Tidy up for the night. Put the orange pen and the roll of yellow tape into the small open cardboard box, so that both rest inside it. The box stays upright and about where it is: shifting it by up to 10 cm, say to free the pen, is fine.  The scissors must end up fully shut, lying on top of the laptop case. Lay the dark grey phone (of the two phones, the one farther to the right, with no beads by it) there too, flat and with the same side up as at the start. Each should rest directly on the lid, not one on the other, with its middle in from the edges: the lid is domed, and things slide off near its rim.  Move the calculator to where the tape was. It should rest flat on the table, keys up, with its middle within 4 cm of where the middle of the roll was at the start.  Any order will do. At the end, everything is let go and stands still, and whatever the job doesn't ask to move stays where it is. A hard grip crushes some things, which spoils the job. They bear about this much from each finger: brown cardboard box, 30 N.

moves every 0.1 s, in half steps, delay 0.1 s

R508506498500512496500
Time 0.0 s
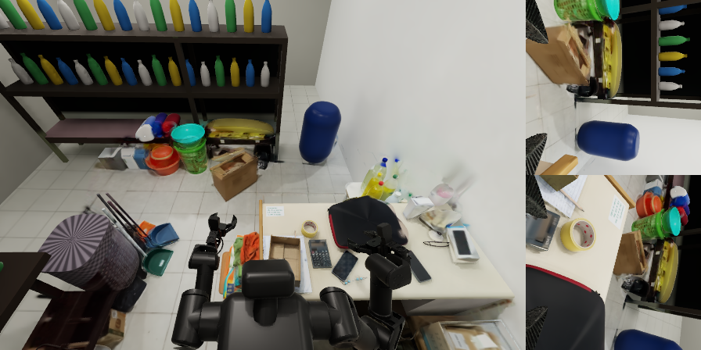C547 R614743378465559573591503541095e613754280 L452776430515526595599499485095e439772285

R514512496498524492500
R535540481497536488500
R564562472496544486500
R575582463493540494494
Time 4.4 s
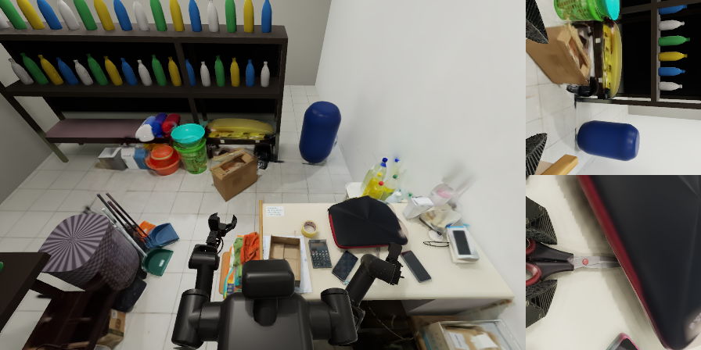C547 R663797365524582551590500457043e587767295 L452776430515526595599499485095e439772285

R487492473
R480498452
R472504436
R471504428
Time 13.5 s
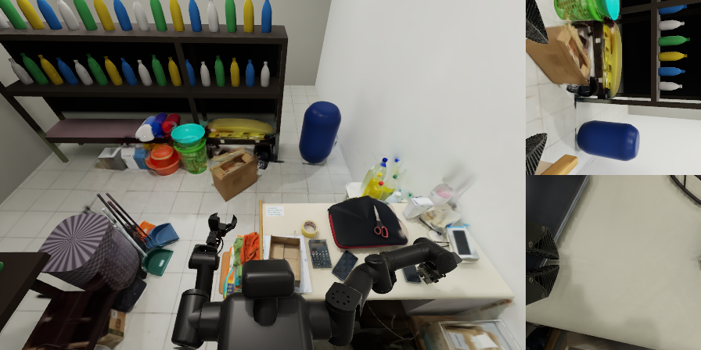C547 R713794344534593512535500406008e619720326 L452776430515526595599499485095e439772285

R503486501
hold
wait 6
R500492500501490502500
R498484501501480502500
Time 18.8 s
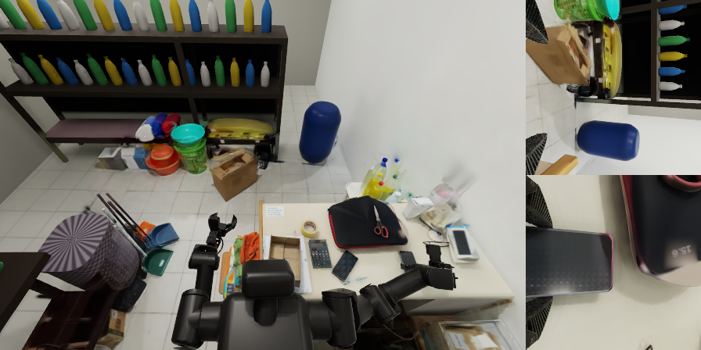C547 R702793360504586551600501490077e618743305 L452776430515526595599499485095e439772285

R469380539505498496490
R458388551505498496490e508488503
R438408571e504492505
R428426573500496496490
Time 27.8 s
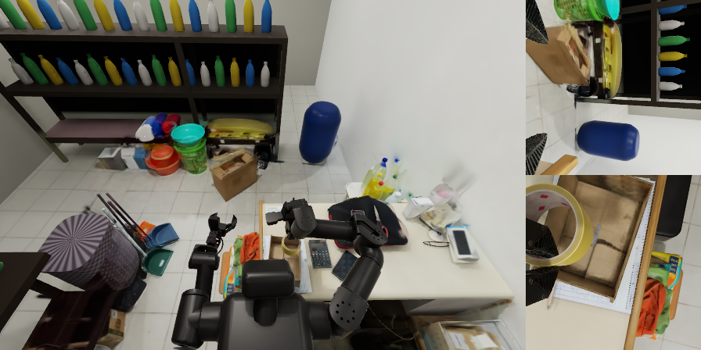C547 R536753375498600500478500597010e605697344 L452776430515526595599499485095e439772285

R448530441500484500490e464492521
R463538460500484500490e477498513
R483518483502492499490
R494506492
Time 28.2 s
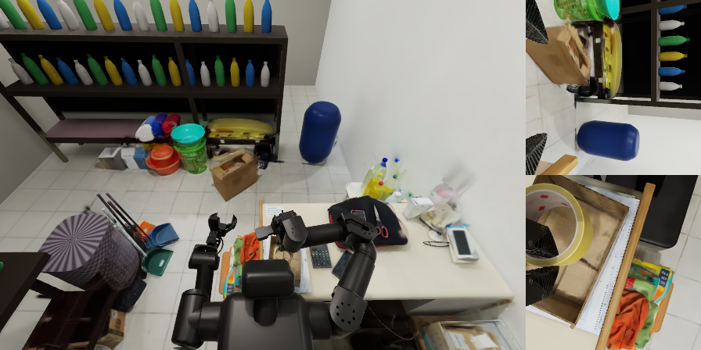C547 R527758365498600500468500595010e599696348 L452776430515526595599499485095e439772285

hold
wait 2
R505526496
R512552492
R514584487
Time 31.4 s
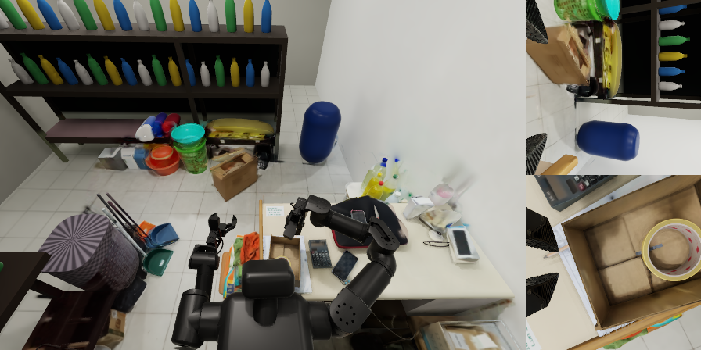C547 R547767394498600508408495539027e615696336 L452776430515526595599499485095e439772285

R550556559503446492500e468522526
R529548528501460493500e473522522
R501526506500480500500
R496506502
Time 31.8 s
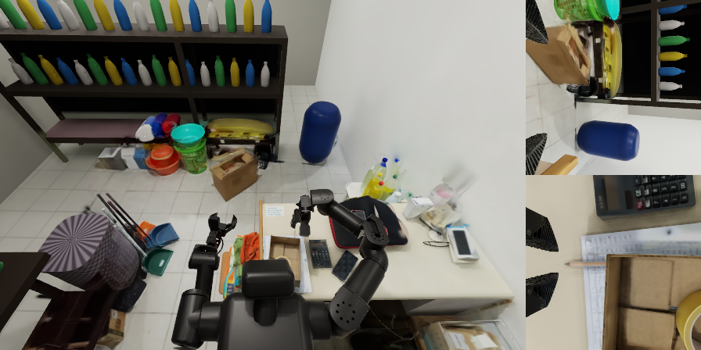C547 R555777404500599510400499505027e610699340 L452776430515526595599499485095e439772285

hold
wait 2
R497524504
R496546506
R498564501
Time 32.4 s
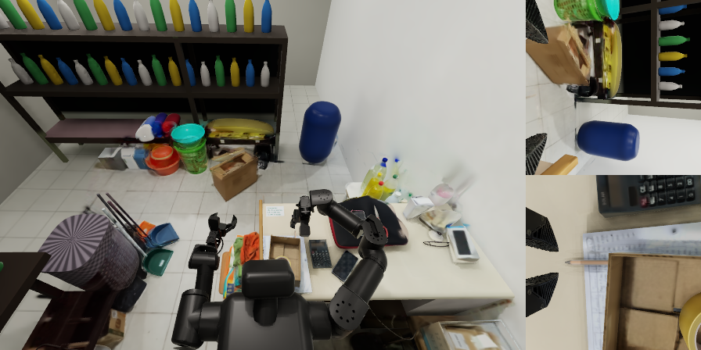C547 R555780405499599511400498504027e609700341 L452776430515526595599499485095e439772285

R499572498
R500562496
R500548496
R501532497
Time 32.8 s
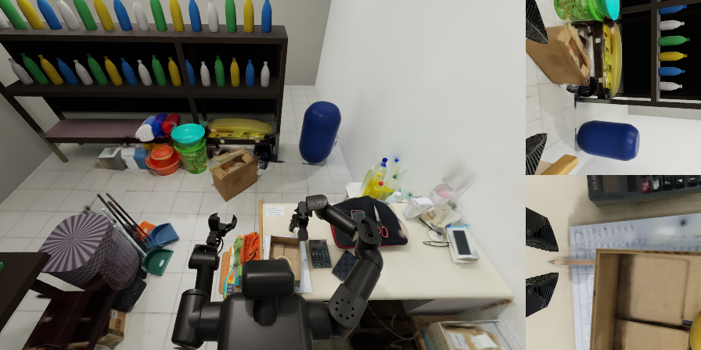C547 R554791405499599511400498504027e607705342 L452776430515526595599499485095e439772285

R501524497
R501512497499500498491
R501504497499500498491e501512497
R501502497500500500475e501510497
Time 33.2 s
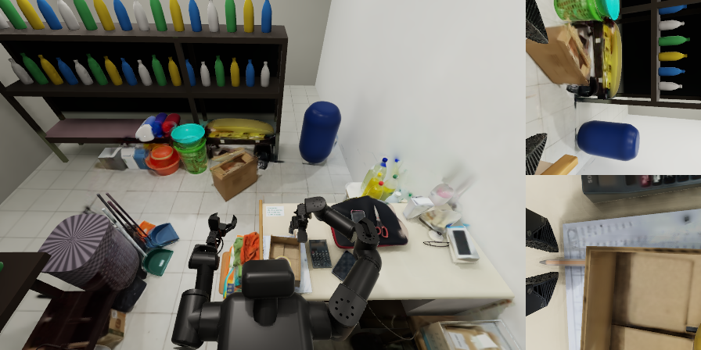C547 R555795405499599511400499504023e606706342 L452776430515526595599499485095e439772285

R497502499501502502479
R502500499500502500488
R502500499500500500493
R502500499500500500493
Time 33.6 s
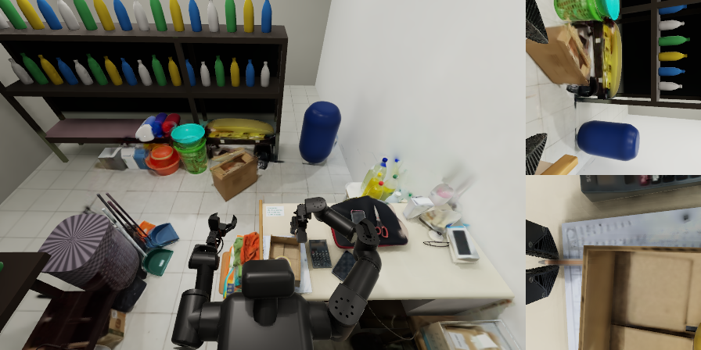C547 R554795405499599511400499504008e607708342 L452776430515526595599499485095e439772285

R500500500500500500493
hold
R502494504
R501490506
R502490532
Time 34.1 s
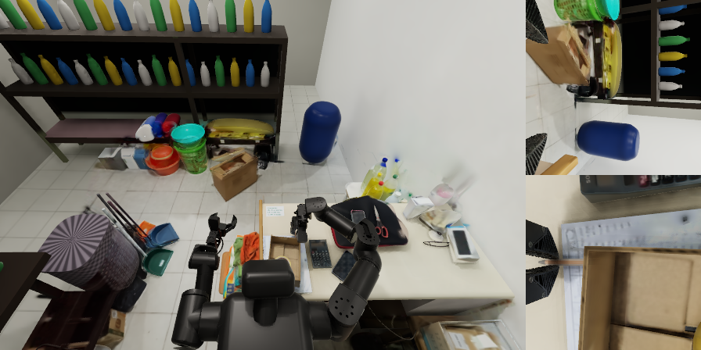C547 R555795405499599510400499504008e606707342 L452776430515526595599499485095e439772285

R499492554
R499494569
R498494572
R499468554
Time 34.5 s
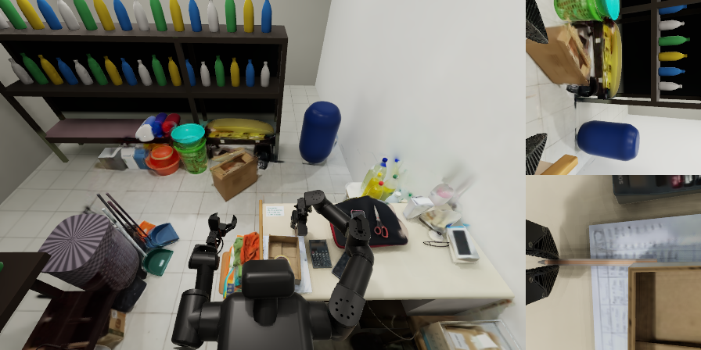C547 R556794415499599510400498504008e598706347 L452776430515526595599499485095e439772285

R496440535501500497493
R496402524502496495493
R492378517503496492493
R485376496503494492493e510460498
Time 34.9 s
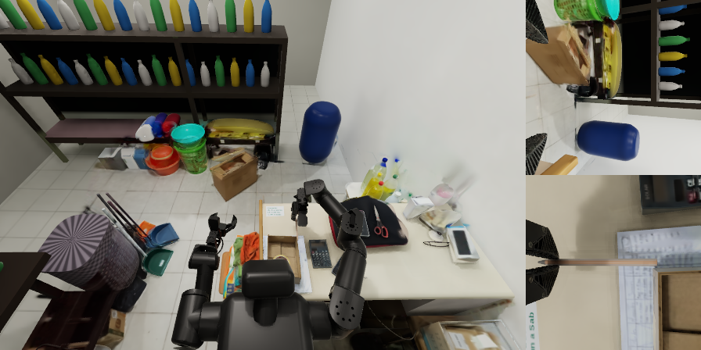C547 R556780421502600510400501503008e591700351 L452776430515526595599499485095e439772285

R483388473503494492493e530468488
R475416437502494495493
R477434414503492492493
R476466388502490490493
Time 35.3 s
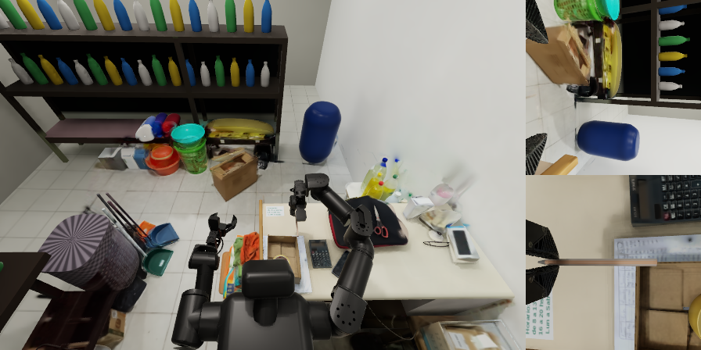C547 R551760412507599511400507500008e597694348 L452776430515526595599499485095e439772285

R475488375501492488493
R476516370499490487493
R477530376499490489493e531488477
R484538408499490489493e513486490
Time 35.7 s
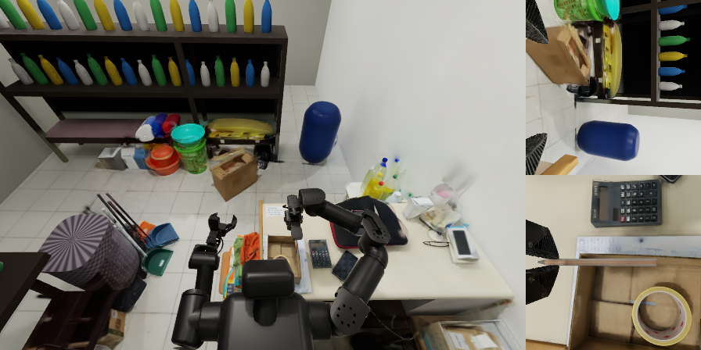C547 R546759388515598512401515495008e608692342 L452776430515526595599499485095e439772285

R492536440500490487493
R496522473501496493493
R497508488
hold
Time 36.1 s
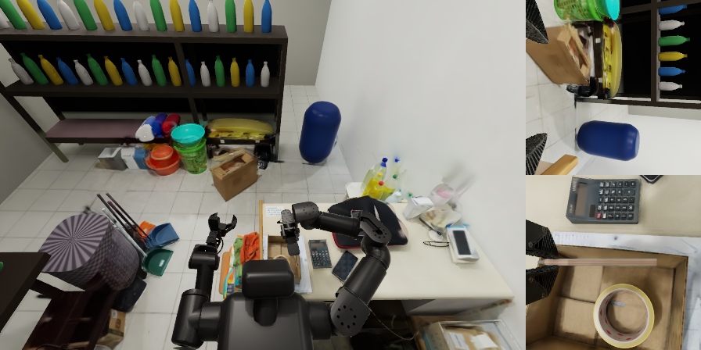C547 R544765377520597513403521490008e609691341 L452776430515526595599499485095e439772285

hold
R489510510500488500493
R480520523500478500493
R484548518497484499493
R491570509497492499493e482514513
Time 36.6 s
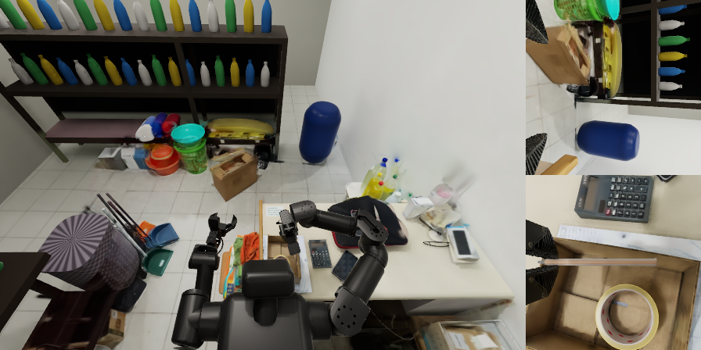C547 R542768380519597515404521482008e607692343 L452776430515526595599499485095e439772285

R498588496e487526510
R503592496
R501586493
R498574492
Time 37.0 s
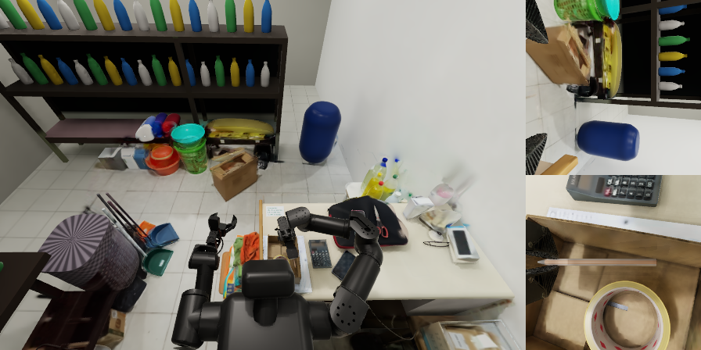C547 R542784381518597516405521479008e604697345 L452776430515526595599499485095e439772285

R497552495
R499536494
R498518496500500500515
R499506498500500500515
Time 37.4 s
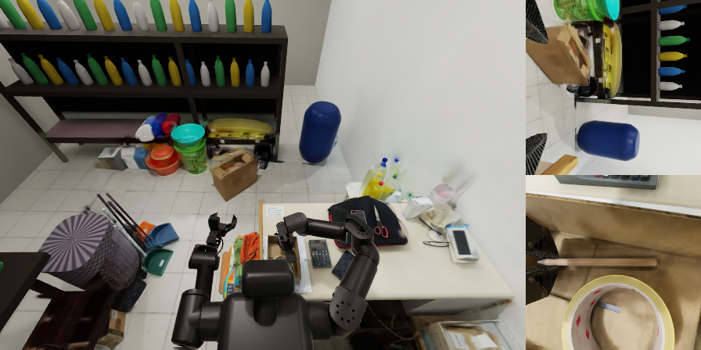C547 R542793381519597515405521479008e603701345 L452776430515526595599499485095e439772285

R499504498500500500512
R498504496498500501506
R497504495
R497504495
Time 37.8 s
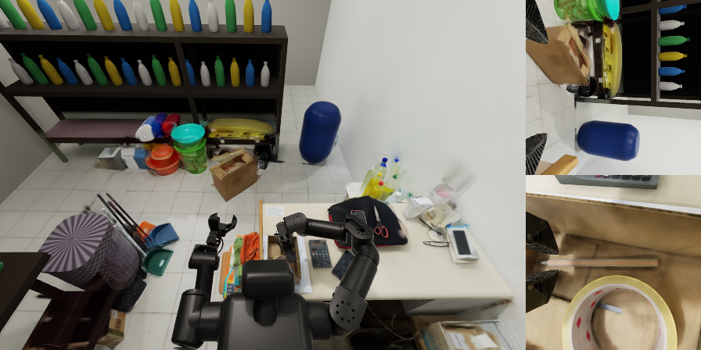C547 R542793381519597515405522480020e603701345 L452776430515526595599499485095e439772285

R497504495
R497504495
R498504496
R498504496
R498476496
R497450495
R499410507
R501388511
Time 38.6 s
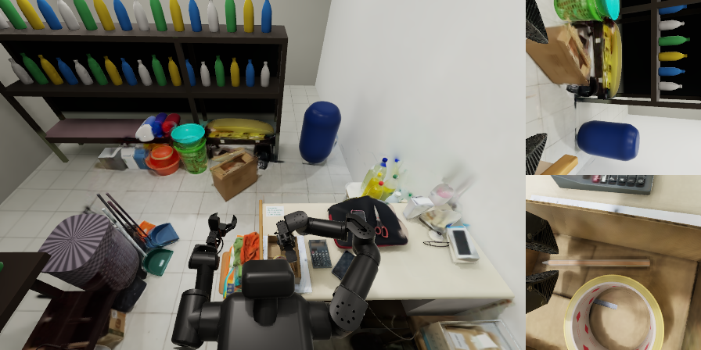C547 R541788379519597513405521479021e604699345 L452776430515526595599499485095e439772285

R511400508504502503500
R522424501503506505500
R553452482501508506512
R576466469502510508512
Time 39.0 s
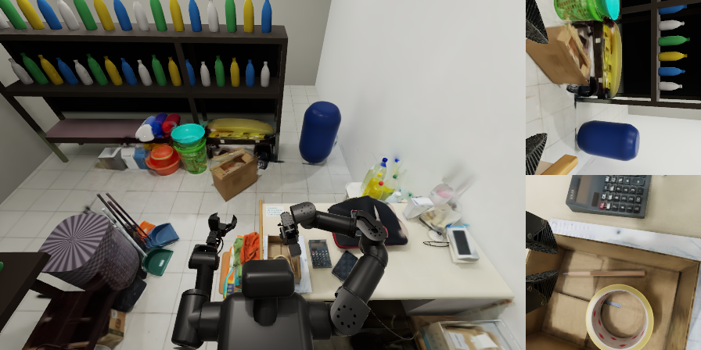C547 R545771378516598512404518481023e609692340 L452776430515526595599499485095e439772285

R600486455499510507518
R613498449499510507512
R619514447499512507516
R617526443497512508511
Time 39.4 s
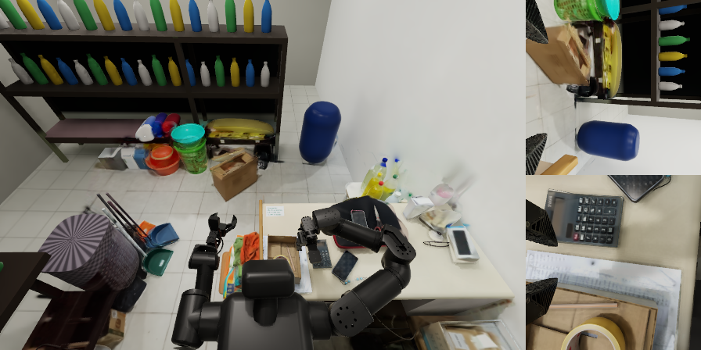C547 R564769368512599510402513486041e625692323 L452776430515526595599499485095e439772285

R603540447494512507515
R593546454496512506510
R564548468496510506507
R541548479495512504500
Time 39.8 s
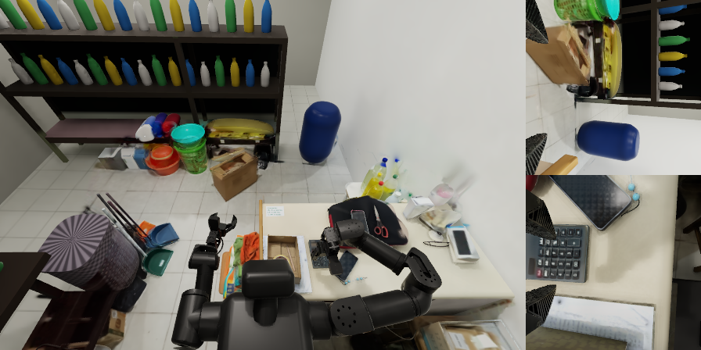C547 R583777359506600508401507492056e635696304 L452776430515526595599499485095e439772285

R519528489496506502500
R509508496
R504500503
hold
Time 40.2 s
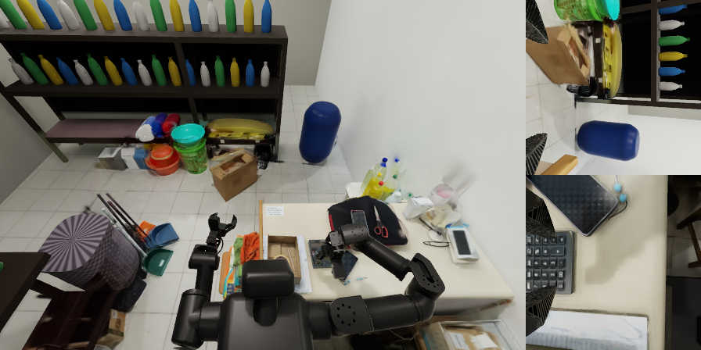C547 R586782356505600505400505495057e637697300 L452776430515526595599499485095e439772285

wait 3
R502526490502500504500
R501554478502500508500
R501572469497502508500
R501574473495502504500
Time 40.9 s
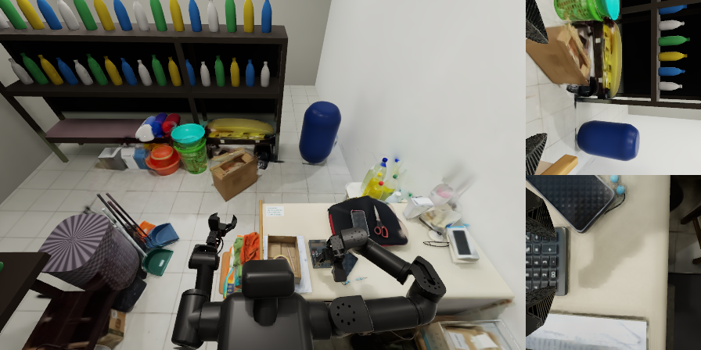C547 R586789355502600507400502495057e637698298 L452776430515526595599499485095e439772285

R500552487
R497532499
R500514524500496500500
R504506536500492500500
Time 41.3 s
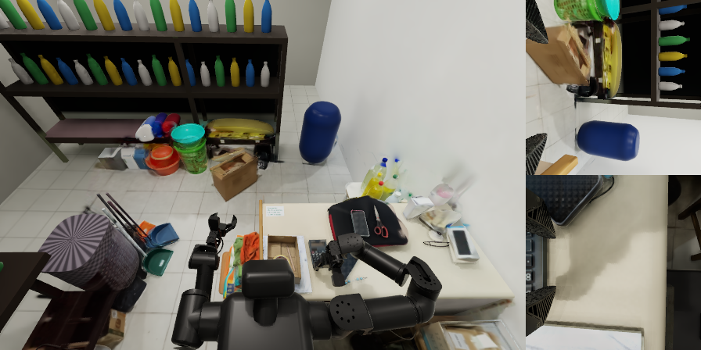C547 R587798354500600505400500496057e637699300 L452776430515526595599499485095e439772285

R507500552500488500500
R506496561503484501500
R506496565503484501500
R506496564502484499500
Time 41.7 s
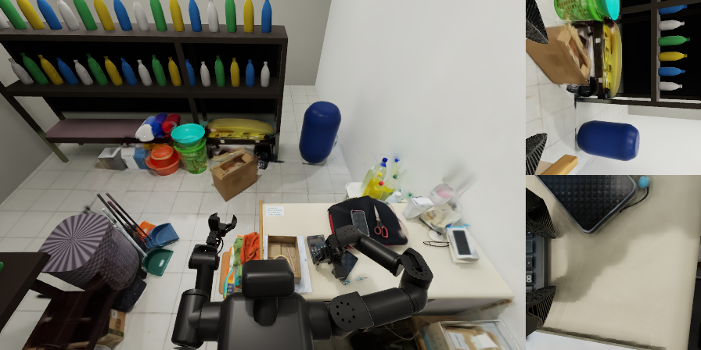C547 R588799363499600505401500486057e634699308 L452776430515526595599499485095e439772285

R502496565502484499500
R497496565502484499500e472512553
R493496565502484499500e469514552
R486502560499486503500
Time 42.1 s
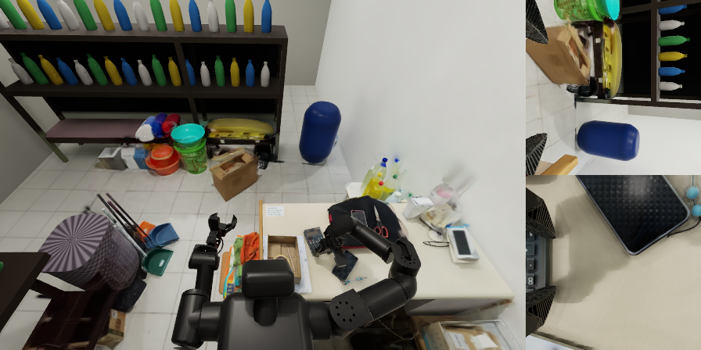C547 R590799376499600506403501474057e629700318 L452776430515526595599499485095e439772285

R483500559500486500500
R482498561502488499500
R478496557501488502500
R479496554501490502500
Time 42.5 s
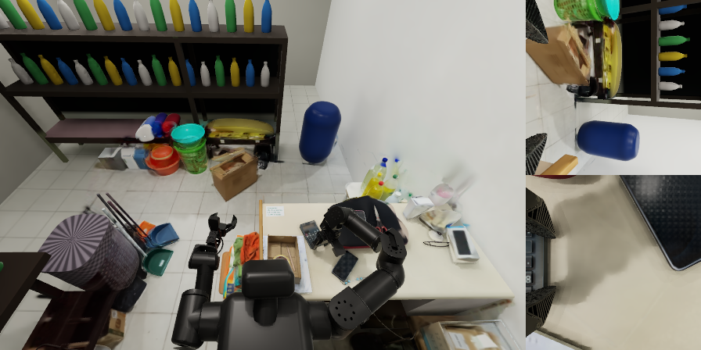C547 R587800387499600505406500465057e622701328 L452776430515526595599499485095e439772285

R483494534502494499500
R491496513
R497498504
R499498503
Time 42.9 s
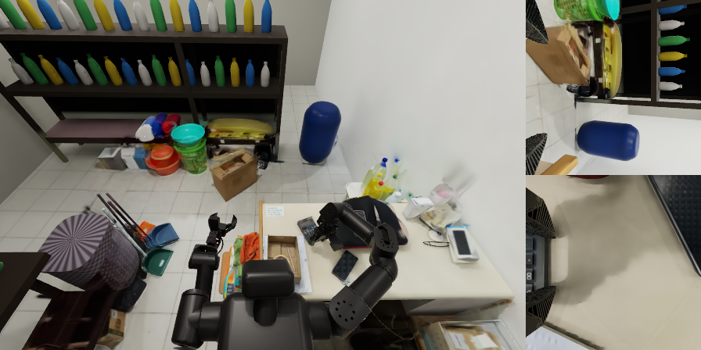C547 R585799392499600505408501462057e618701333 L452776430515526595599499485095e439772285

R499498503
R499498503
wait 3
R500484500
R501468497
R499440507
R496422515
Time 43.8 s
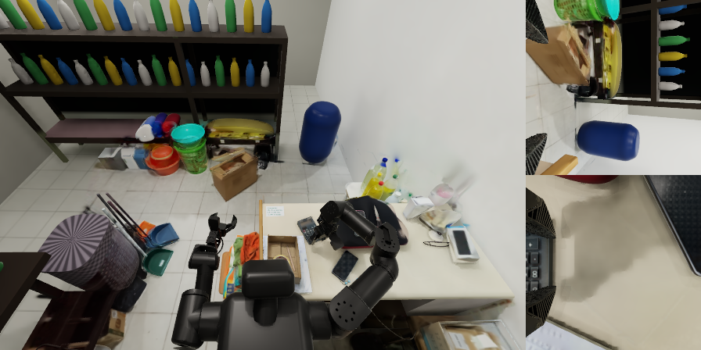C547 R585795392498600504408500462057e618699333 L452776430515526595599499485095e439772285

R495408527
R491402528
R494420525
R497440521e485450509
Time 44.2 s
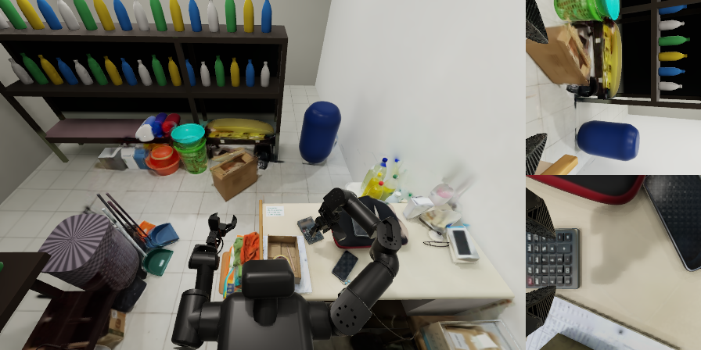C547 R583777395498600505408500462057e616691335 L452776430515526595599499485095e439772285

R502470508e491466504
R505486506
hold
R504504498
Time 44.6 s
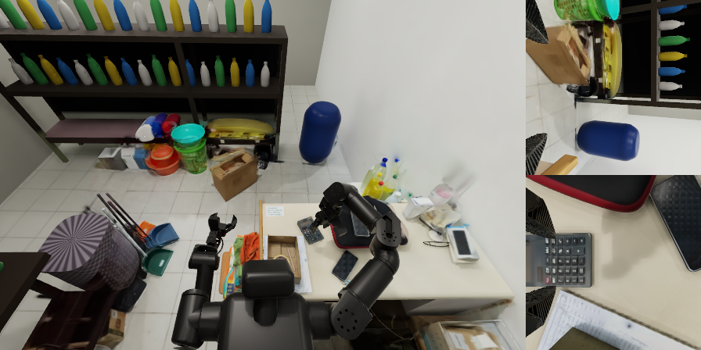C547 R583771397498600506408501462057e614686336 L452776430515526595599499485095e439772285

R504504498
R501502497
R501502497
hold
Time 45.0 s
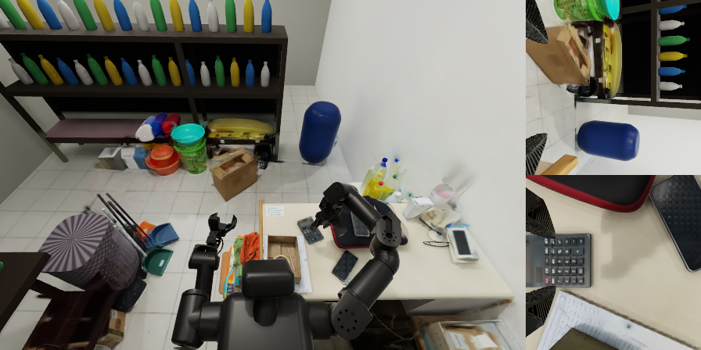C547 R583771397498600505408501462057e614686336 L452776430515526595599499485095e439772285

hold
hold
hold
hold
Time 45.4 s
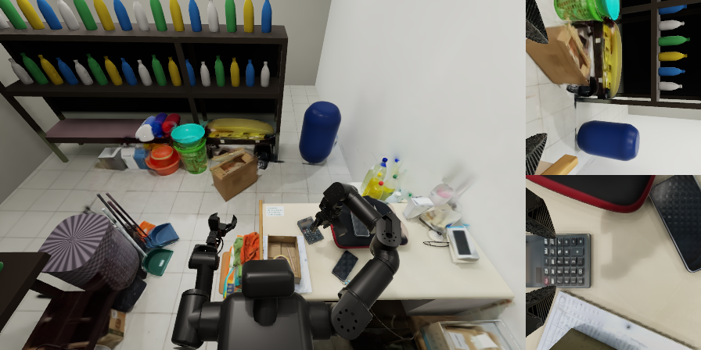C547 R583771397499600505408501462057e614686336 L452776430515526595599499485095e439772285

hold
hold
hold
hold
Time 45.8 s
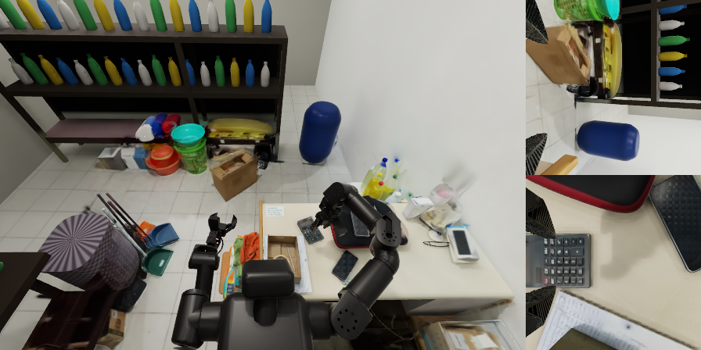C547 R583771397499600505408501462057e614686336 L452776430515526595599499485095e439772285

hold
hold
hold
hold
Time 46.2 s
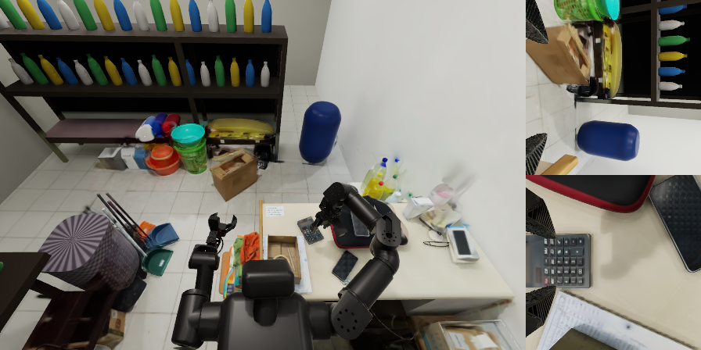C547 R583771397499600505408501462057e614686336 L452776430515526595599499485095e439772285

done
